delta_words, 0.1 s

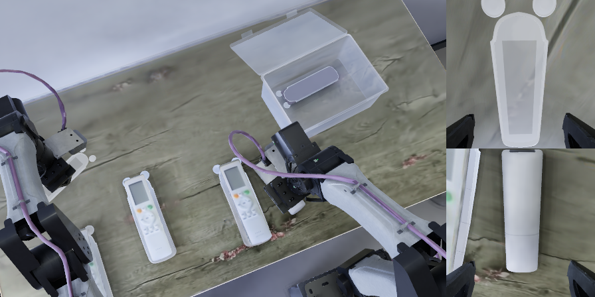R 146 969 236, -10 99 12, 79 0 62, 73. L -384 1000 278, 0 100 -2, 74 -2 -68, 68. Camera 1047, 0 95 32, 100 0 0

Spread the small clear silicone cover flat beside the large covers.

R right 0 open 1 L down 15 away 2 tipaway 0 close 4
